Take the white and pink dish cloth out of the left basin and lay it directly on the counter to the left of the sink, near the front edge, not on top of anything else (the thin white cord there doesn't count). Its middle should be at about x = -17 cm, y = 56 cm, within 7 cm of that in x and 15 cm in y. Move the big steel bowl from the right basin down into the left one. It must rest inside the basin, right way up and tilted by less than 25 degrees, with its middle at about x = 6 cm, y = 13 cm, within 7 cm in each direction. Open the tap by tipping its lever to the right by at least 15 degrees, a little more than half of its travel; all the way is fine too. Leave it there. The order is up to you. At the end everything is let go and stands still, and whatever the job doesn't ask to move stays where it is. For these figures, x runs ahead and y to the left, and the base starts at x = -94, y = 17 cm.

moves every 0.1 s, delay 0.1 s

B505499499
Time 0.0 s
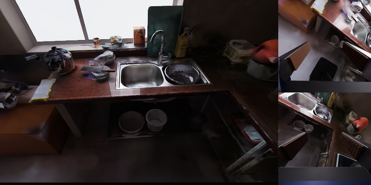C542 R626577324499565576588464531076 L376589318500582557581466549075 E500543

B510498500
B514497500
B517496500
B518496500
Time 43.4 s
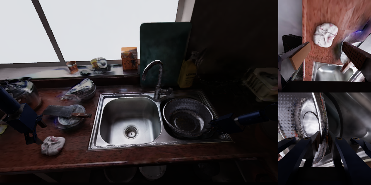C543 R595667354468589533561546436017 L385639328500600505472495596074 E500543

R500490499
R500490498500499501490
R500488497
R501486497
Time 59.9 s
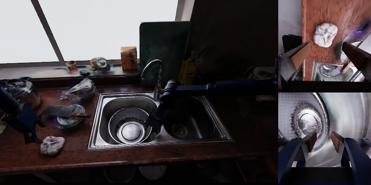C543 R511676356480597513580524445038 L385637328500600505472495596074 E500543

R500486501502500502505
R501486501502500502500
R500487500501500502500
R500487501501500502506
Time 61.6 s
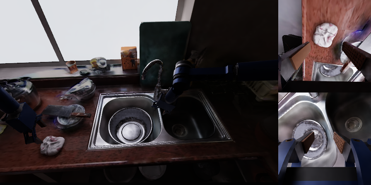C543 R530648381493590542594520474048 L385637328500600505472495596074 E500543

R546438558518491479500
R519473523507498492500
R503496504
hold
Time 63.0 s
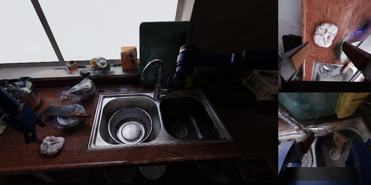C543 R546634405508579561599500487048 L385637328500600505472495596074 E500543

R501511508
R502510506
R503509505
R502509505
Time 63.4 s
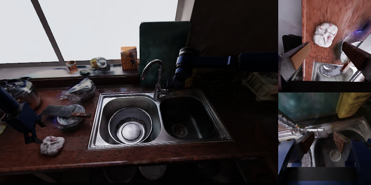C543 R547637408508579561599500487048 L385637328500600505472495596074 E500543

R501506504
R504503501
R507501500
R508501500
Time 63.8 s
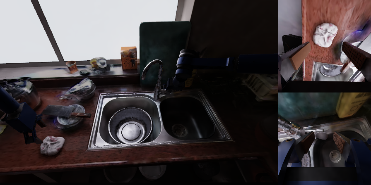C543 R548639410508579561599500487048 L385637328500600505472495596074 E500543

R506501499
R506501499
R506500500
R505500500
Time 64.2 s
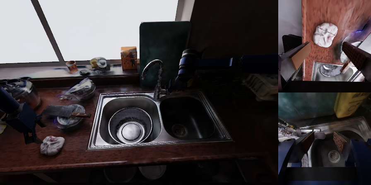C543 R551639410508579561599500487048 L385637328500600505472495596074 E500543

R504501499
R504501499
R504500500
R503500500
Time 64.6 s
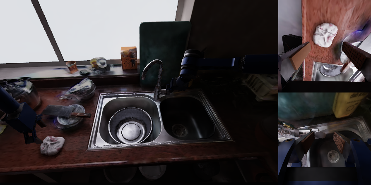C543 R553639409508579561599500487048 L385637328500600505472495596074 E500543

R502501500
R503501500
R503500500
R503500500
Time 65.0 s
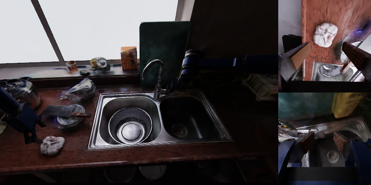C543 R554639409508579561599500486048 L385637328500600505472495596074 E500543

R502500499
R502501499
R503501500
R503500500
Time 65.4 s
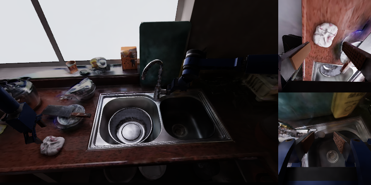C543 R555639409508579561599500487048 L385637328500600505472495596074 E500543

R502500500
R502501500
R503501499
R502500499
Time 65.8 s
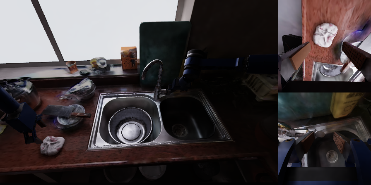C543 R555639409508579561599500487048 L385637328500600505472495596074 E500543

hold
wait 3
R498496497
R497491493
R497489492
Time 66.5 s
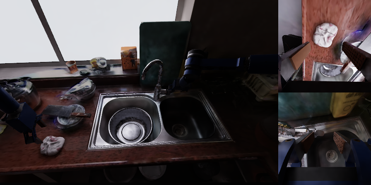C543 R556639408508579561599500487049 L385637328500600505472495596074 E500543

R497491493
R498490494
R498489493
R499489492
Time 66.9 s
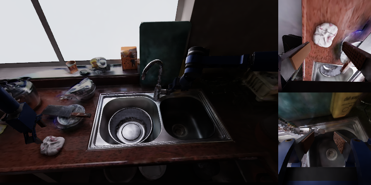C543 R554634405508579561599500487049 L385637328500600505472495596074 E500543

R499489491
R499492494
R499492495
R499490493
